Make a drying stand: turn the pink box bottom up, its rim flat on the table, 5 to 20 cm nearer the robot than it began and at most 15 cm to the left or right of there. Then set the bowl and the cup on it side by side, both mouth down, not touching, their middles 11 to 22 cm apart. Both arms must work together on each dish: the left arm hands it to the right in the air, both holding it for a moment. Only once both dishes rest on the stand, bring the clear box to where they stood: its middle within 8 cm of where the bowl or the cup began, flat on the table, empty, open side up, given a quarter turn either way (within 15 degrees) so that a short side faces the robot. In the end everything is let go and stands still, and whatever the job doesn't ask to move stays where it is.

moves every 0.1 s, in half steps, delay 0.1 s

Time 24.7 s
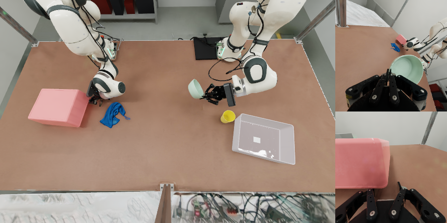C570 R347735361414550508508499600064e386591403 L540688338411545497469444577004e614574425

R559510506 L317480440481524554496
R558500507e549512516 L316482441481524554496
R557492510e551510522 L314482442481524554496
R557466510502504503500 L326486445483522550496
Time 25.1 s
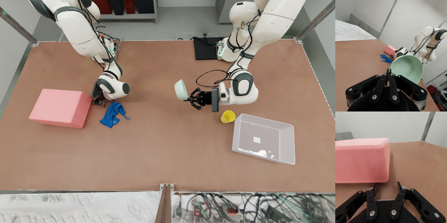C570 R354737360415552508509500600064e391592404 L515682332402519504494449586004e610584410

R557444510 L340490447486520548496
R550432513504504505500 L371494455490516537496
R542424513504504502500e508466551 L396498461493514530496
R529440518506504501500e505470544 L431502472497510520496
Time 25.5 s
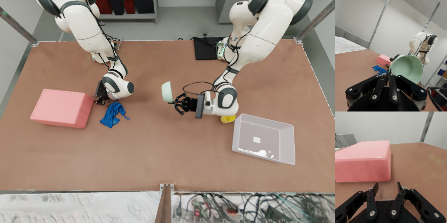C570 R362732358414551507508501600064e395592407 L495678327401498513512457590004e604597397

R517458522506504501500 L457504482500506513496
R509474526506504501500 L473506490503504508496
R503486530506506501500 L480506497504502505496
R501488532506506501500 L483506500504502505496
